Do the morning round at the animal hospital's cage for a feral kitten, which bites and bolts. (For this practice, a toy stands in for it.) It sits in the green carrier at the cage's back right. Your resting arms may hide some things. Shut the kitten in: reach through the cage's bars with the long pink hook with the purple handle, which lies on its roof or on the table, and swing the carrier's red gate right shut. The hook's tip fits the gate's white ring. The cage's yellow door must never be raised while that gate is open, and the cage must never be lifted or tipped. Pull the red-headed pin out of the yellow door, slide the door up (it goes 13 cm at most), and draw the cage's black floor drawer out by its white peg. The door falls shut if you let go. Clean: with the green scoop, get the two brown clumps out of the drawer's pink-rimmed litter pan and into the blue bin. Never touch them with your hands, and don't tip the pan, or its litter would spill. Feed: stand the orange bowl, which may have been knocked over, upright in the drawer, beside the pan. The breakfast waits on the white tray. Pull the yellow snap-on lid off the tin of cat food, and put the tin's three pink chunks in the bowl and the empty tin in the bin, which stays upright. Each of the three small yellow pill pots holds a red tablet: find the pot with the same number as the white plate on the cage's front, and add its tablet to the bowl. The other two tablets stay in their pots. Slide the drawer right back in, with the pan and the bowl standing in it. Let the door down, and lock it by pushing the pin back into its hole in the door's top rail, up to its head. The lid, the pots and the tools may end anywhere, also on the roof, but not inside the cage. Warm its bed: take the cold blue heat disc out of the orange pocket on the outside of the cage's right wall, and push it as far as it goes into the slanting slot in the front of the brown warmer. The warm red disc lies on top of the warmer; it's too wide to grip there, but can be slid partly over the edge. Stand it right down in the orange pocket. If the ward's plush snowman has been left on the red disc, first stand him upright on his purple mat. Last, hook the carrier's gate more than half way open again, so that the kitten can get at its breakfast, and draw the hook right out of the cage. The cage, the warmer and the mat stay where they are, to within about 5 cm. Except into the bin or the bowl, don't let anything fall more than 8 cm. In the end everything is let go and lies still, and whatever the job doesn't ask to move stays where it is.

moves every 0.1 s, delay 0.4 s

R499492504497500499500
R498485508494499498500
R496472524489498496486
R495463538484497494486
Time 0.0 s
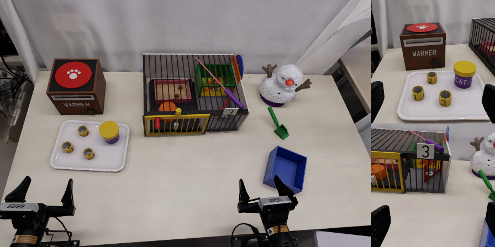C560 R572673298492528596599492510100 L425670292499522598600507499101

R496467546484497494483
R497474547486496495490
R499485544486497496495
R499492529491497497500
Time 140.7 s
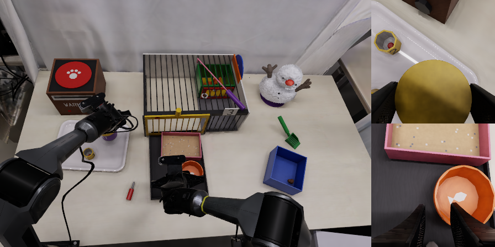C560 R515704308513586549598481506026 L448695349476591535583501555070

hold
hold
R500495498500498500500 L507496497501501498490
R500490496500495501500 L513492495501502496490
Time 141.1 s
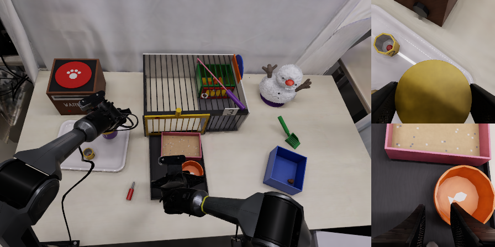C560 R515704308513586549598481506026 L448694349477590536583500555070

R500482494502490501512 L524487489500506493490
R501477493503486501512 L534485483499510490490
R503480494504487500507 L534487482498511490490
R502478495505486500510 L535488480498512489490
R501476496506485500509 L537489478498512488490
R501478496505485500500 L535490480498512489490
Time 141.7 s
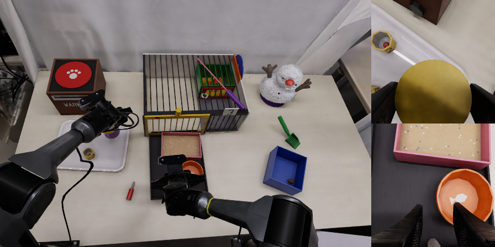C560 R514699308508586551598484512034 L452690348482591537584495554070

R500478497506485501509 L537489480498512489490
R499477496507484501509 L538488479499513488490
R499480497507486501505 L534489480499512489490
R499479497507485501509 L535488479499512488490
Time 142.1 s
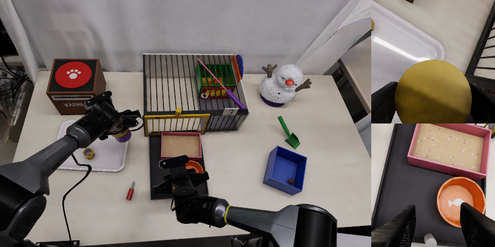C560 R514691306498583556596485525046 L462685342497593537589485544070

R499478497508485501509 L536487477500512487490
R499481497507486500500 L533489479500511488490
R499480498508486500509 L534488478500511488490
R499479498509485499508 L535487477500512487490
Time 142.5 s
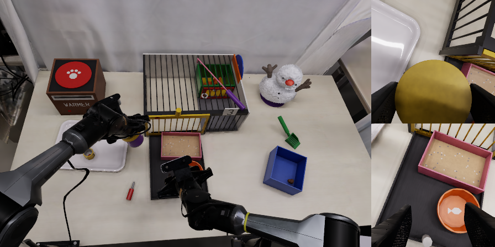C560 R513683305487579560591486538057 L472680337513593535591475533070

R500482498509487499500 L532488479500511488490
R500482499510487499509 L533486478500511487490
R501484500510487499509 L531486479501510487490
R501485501509488498505 L529487479501510488490
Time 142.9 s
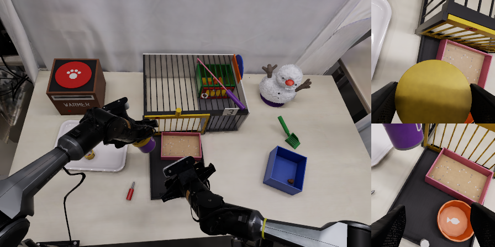C560 R513677304477574563586485549067 L481676331527591532590465524070

R502491501506491498500 L521492486501506492490
R503494501506493498509 L518493488501505493490
R504495502505495498509 L516494490500504494490
R504495502505495498500 L515494490500504494490
